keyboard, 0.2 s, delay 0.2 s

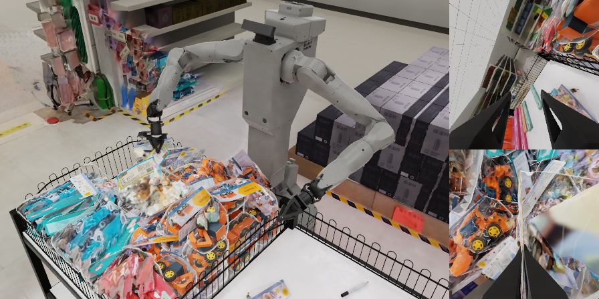R -350 1171 1695, 6 82 -56, -75 41 52, 2. L 224 1088 1123, -76 15 -64, -23 85 47, 53. Camera 1482, 0 56 83, 100 0 0

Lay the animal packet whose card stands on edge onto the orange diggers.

R> d14 r13 w4 k3 q7 j4 x2 L> a13 r19 w14 k1 z2
